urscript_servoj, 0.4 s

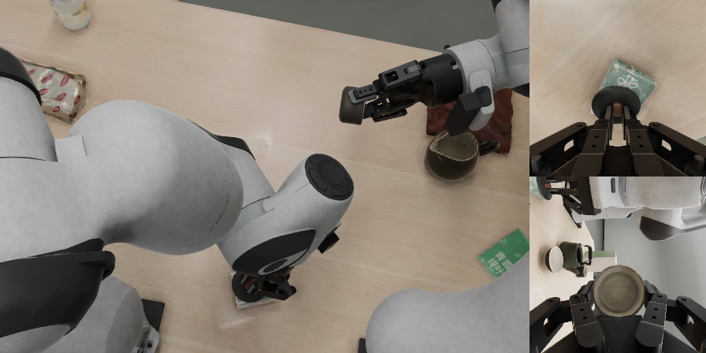R joints -25 27 16 -125 52 79 72, 381 -95 207, -46 89 -3, 0 3 100, 53. L joints -6 -1 -54 -164 -11 142 -52, 116 24 48, -27 26 -93, -68 -73 -1, 11. Camera -57 -27 1050, 33 6 -94, 17 -99 0
servoj([-0.4390, 0.4729, 0.2745, -2.1892, 0.9035, 1.3862, 1.2647]) # right
rq_move(97) # right
servoj([-0.1131, -0.0172, -0.9348, -2.8690, -0.1953, 2.4763, -0.9035]) # left
rq_move(223) # left

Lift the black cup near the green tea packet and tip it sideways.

servoj([-0.4546, 0.4970, 0.2751, -2.1777, 0.9152, 1.3692, 1.2492]) # right
rq_move(217) # right
servoj([-0.1081, -0.0103, -0.9343, -2.8530, -0.1853, 2.4714, -0.9103]) # left
rq_move(255) # left
